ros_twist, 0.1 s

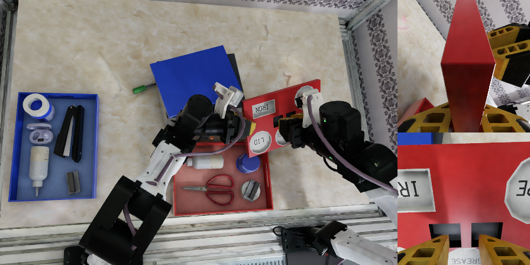R 324 -170 198, 58 14 -80, 26 -97 1, 24. L 318 -72 176, 3 -99 -14, -55 -13 83, 13. Camera 153 202 860, 20 -19 -96, -5 -98 19

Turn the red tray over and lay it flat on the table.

right_twist: {linear: {x: 0.005, y: 0.002, z: -0.007}, angular: {x: 0.01, y: 0.04, z: 0.05}}
right_gripper: {position: 0.024}
left_twist: {linear: {x: 0.000, y: 0.000, z: 0.000}, angular: {x: 0.00, y: 0.00, z: 0.00}}
left_gripper: {position: 0.000}
